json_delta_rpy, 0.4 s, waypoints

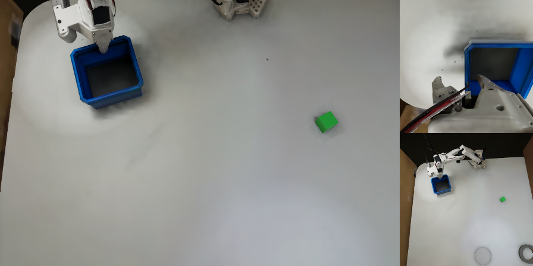R 88 -271 62, 5 -18 -98, 97 23 1, 50. Camera 474 -108 610, -33 0 -94, 8 100 -3

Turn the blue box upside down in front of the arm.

{"arm": {"position": {"x": 0.4, "y": -1.8, "z": -34.8}, "rotation": {"roll": 3.8, "pitch": 1.4, "yaw": 0.0}, "grip": 0.08}}
